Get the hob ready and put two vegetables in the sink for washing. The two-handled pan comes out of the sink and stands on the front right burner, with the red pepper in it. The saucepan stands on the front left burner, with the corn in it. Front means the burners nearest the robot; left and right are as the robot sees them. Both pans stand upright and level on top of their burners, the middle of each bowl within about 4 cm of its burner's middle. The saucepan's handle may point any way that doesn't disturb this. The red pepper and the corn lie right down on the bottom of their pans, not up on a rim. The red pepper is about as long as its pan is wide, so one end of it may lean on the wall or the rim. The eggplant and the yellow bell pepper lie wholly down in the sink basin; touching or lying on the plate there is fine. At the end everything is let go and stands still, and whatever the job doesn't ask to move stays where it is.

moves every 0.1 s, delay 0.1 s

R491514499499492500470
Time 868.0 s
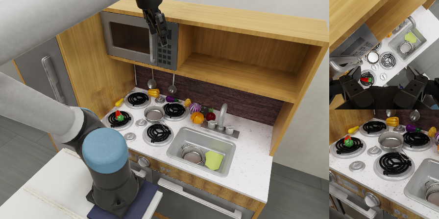C540 R501571421520597514538505408085

R482528498497484501470
R467551497495471501470
R455570495494460501490
R448580496494455502485
R445585497494452502500
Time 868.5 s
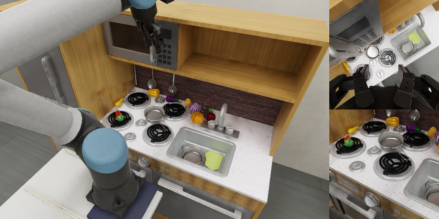C540 R493583421516598515560502420055

R445586502495452502500
R445586506496452501500
R446587512497453501500
R447587516497454501500
R448587520498454501500
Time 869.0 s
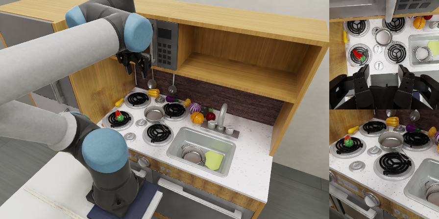C540 R478608423507598516591500459055

R449587522499454501500
R451587524500454501500
R452587525500454501500
R453587527501454501500
R455587528501453501500
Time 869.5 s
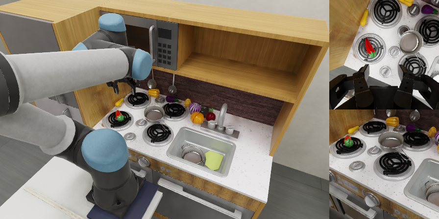C540 R464634431499598517600500505055

R462574524502460501500
R468562519502467501500
R477544512501477501500
R484530507501485500500
R490518502500491500500
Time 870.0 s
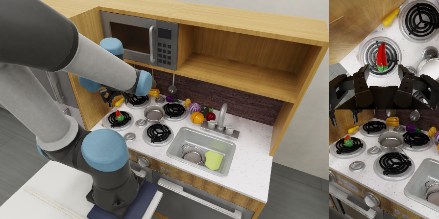C540 R454652439492598518592500540055

R494510499500495500500
R496506498
R498504497
R498503497
R498503497
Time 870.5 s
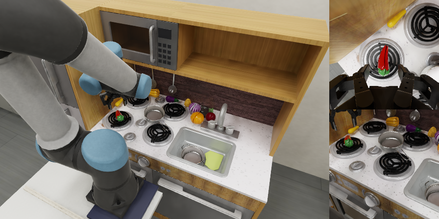C540 R453654439492598518590500544055

R498502498
R499502498
hold
hold
hold
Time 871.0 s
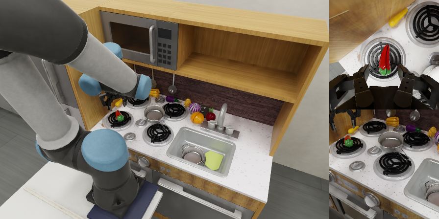C540 R453655438491598517590500544055

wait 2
R500517503500502500500
R499535506501503500500
R498545507501504500500
R497550508501503500500
R498541506
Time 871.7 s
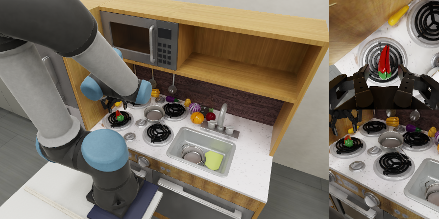C540 R453663440491598518591500542055

R498530504
R499518502500501500460
R499509501500500500460
R500504500500500500460
hold
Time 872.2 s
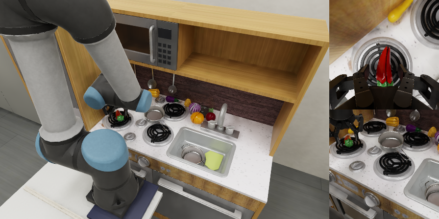C540 R452670441491598519591500541040

R500501500500500500460
R500500500500500500473
R500500499499500500473
R500500499499500500473
hold
hold
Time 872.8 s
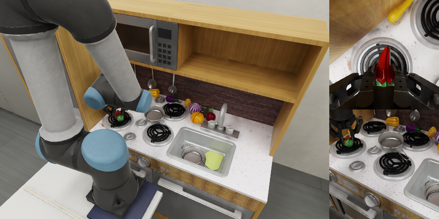C540 R452670441491598519591500541027

hold
hold
R501481497
R501462496
R512454490500502500490
R522452485500503499490
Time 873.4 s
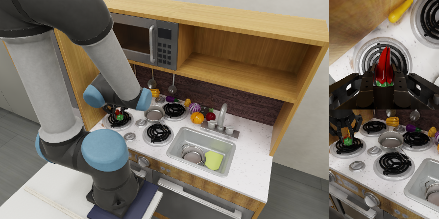C540 R452665440491598518591501541026

R546467473501507499490
R566483463501510499490
R583495454501512499490
R593502448501514500490
R597504445502514500490
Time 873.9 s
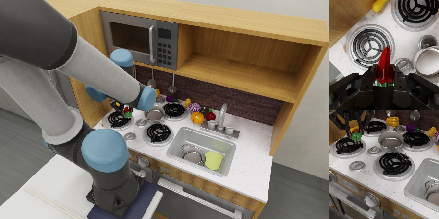C540 R470658430494598519594500533026

R598505443502515500490
R597506443502515500490
R597507443502515500490
R596509443502514500490
R596510443502514500490
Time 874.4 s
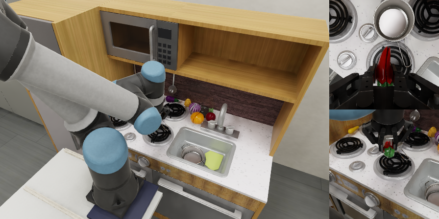C540 R499660414496598521598499518026

R596511443502514500490
R597512443502514500490
R584511451501512500490
R571509458501511499490
R550507470501508499490
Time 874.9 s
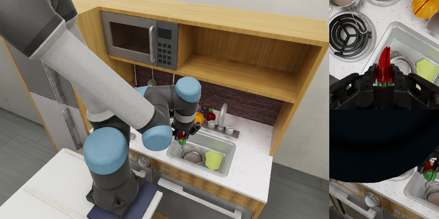C540 R526664398499597523600500505026

R535504480501505499490
R521502488500503500490
R511500494
R506499497
R504499498
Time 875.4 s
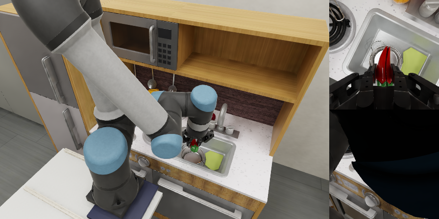C540 R534665393500597524600500501026

R503499499
R502499499
R502499499
hold
hold
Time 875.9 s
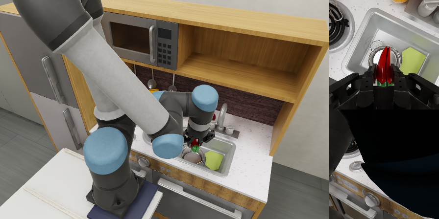C540 R535665393500597524600500500026

hold
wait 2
R500513503509500499490
R499527506517500499490
R499539508523500499490
R499548510527500499490
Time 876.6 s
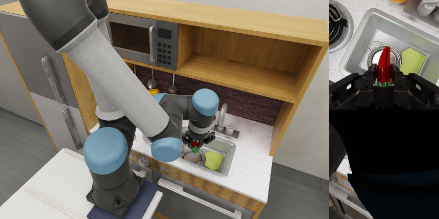C540 R535669393501595531600499500026

R498547509523500499490
R498545508519500499490
R498536505512500499490
R498529504507500499490
R498518502503500499514
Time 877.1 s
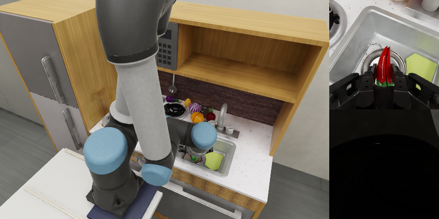C540 R535682395502587550600498500026

R498510502501500500514
R498505501500500500514
R498502501500500500514
R498501501500500500510
R498501501
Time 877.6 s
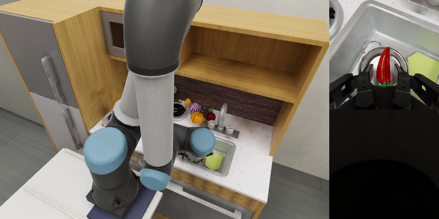C540 R535685395502587550600498499040

R498501501
R498500501
R498500501
hold
hold
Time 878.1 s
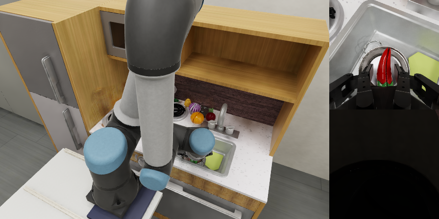C540 R535685395502586550600498499040

hold
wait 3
R500480500
R498461499
R491444508499501501500
R484433517497502502500
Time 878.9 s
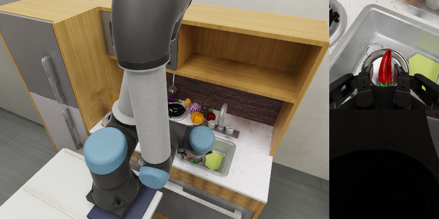C540 R534679396502586550600498500040

R470443538493506503486
R457457557490509505486
R447469573487512505486
R441476583486514506490
R438479587486515505500
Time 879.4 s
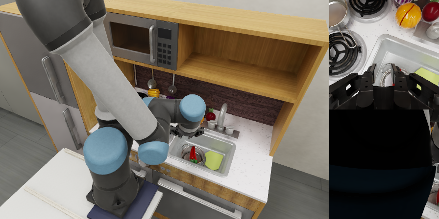C540 R523665411501591542600503492027

R438480588486515505500
R446483576488513504500
R455486564490511503500
R468490546493508502500
R479493531495505501500
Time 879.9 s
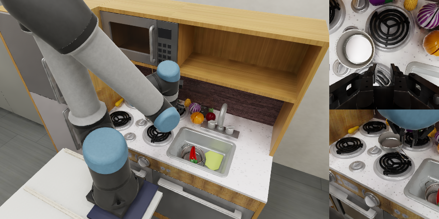C540 R507660434501596530597506478027

R488496518497503500500
R495498509
R498499504
hold
hold
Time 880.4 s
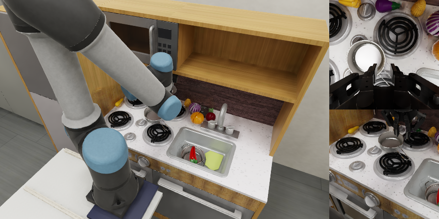C540 R504659438501596527597506475027

hold
hold
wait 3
R501515503501500504500
R502530507502500507500
R502539509503500508500
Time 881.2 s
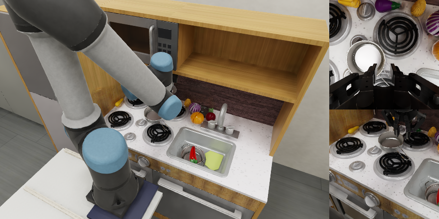C540 R504661438500596527597507475027

R501543511503500507500
R500535509502500505500
R499526506501500503500
R499516503501500501473
R499508501500500500473
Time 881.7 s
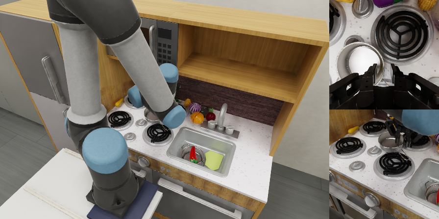C540 R505671441494596529596513476027

R499503500500500500473
R498501500
R498500500500500500488
R498501499500500500492
R498501499500500500492
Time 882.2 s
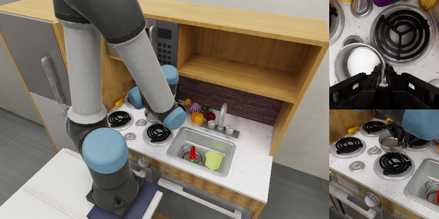C540 R505672442495595529596513476008

R499501499500500500492
R498501499
R498501498
R498501498
R498501498
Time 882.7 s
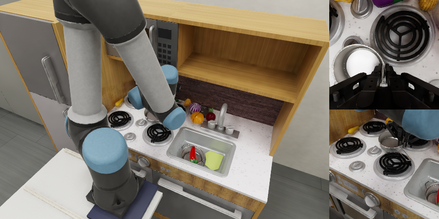C540 R505672442495595530596513476007

R498501498
R498501498
R498501498
R499480495
R499460492
R488454490
R476455489498500499493
R448471489496500498493
R424487489494500498493
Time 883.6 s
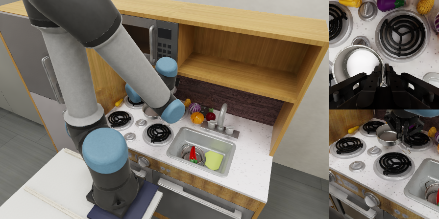C540 R501662439495596528596513475007

R408494490492500497493
R400496490491500497493
R406493491492500497493
R414490492492500497493
R436491494494500497493
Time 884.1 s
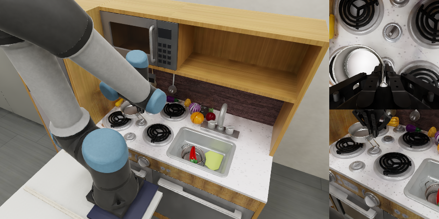C540 R474659437497598520596508475007

R455492496496500498494
R474494498
R486496499
R494497500
R497498500
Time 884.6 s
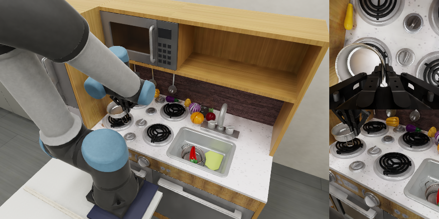C540 R463658436499599516596506474006

R499498500
hold
R500515501
R501532501
R501534501
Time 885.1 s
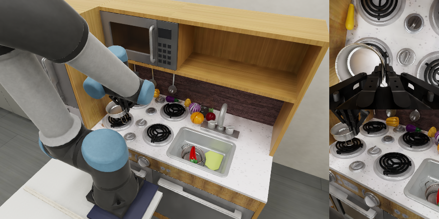C540 R463659437499599517597505474006

R500531499
R500521498500500500520
R500512498500500500520
R500507498500500500520
R500504498500500500520
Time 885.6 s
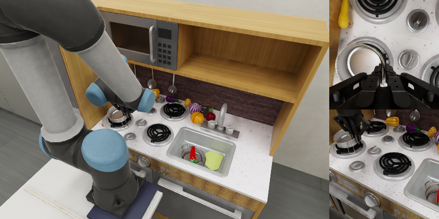C540 R463666437499598517597505474017

R500503498499500500509
R500503498
R500503498
R500502498
hold
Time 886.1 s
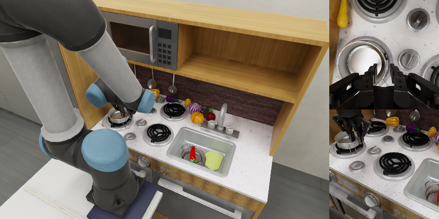C540 R463666437499599517597505474026

hold
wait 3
R500481499
R500463498
R508455493502499500500
R517453489503499500500
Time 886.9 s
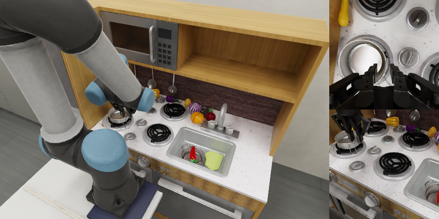C540 R463662436499599516597505474026

R537470479505497501500
R554488471507495502500
R573502461510493503500
R586511454511491503500
R591514450512491503500
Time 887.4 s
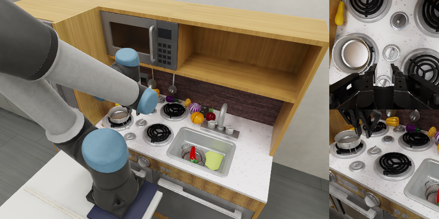C540 R478656427496598521598509480026

R593515449513491502500
R592515449513491502500
R592515449514491502500
R591515449514491502500
R591516449513491502500
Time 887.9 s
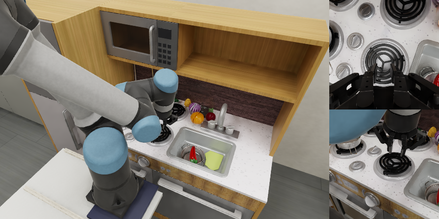C540 R505661412490594533599514491026

R592518449513491501500
R593520449513492501500
R593523449512492500500
R593526449512493500500
R578523457510494500500
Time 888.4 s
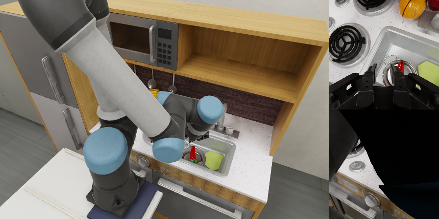C540 R533667397485589544599516502026

R563519465508495500500
R543513476506497500500
R529509484504498500500
R517505491
R509502495
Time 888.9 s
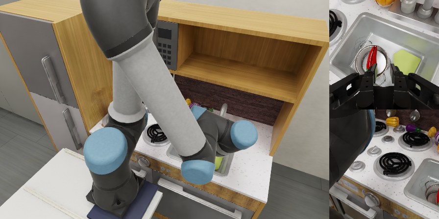C540 R547672388482585549598516507026

R505500498
R503500499
R503499500
R503499500
R503499500
R502499500
hold
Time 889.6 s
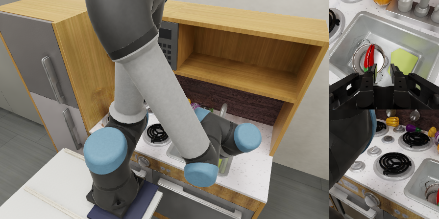C540 R548672388482585549598516508026

hold
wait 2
R497516509
R494532518
R492542523
R490546526
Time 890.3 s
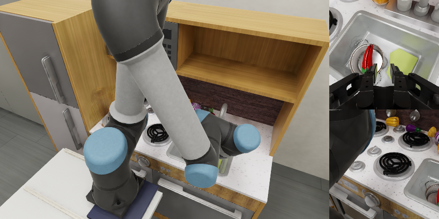C540 R548676390483585549599516507026

R491538522
R492529517
R494518511499500500474
R495509506499500500474
R496504504499500500474
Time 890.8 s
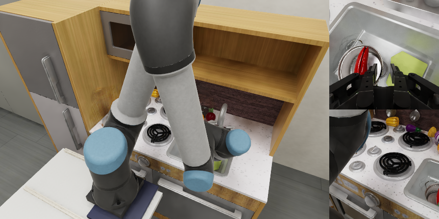C540 R547685395483585549599515507026

R497502502
R497501501500500500488
R497501501500499500492
R497501501500499500492
R497501501500499501492
R497501501
R497501501
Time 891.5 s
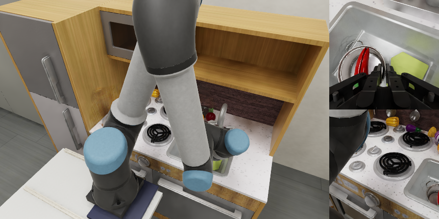C540 R547686395483585549599515507008

R497501501
R497501501
R498501500
R498501500
R498501500
R497482500
R496462500
R493435501
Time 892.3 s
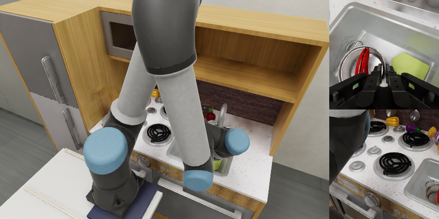C540 R546684396482585549598516507008

R491414502
R478423510
R466438519
R447459533
R431475545
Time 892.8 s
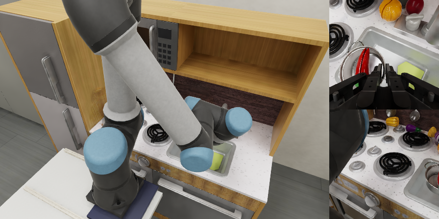C540 R540663398482585549598516507008

R422483551
R417487553
R424489547
R432491541
R450494530
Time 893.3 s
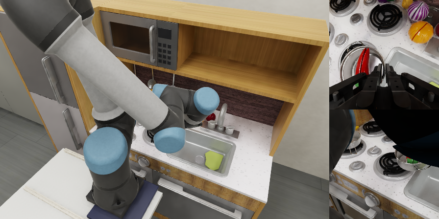C540 R518658413482585549598516507008

R465496521
R479498512
R489499506
R494499503
R497499501
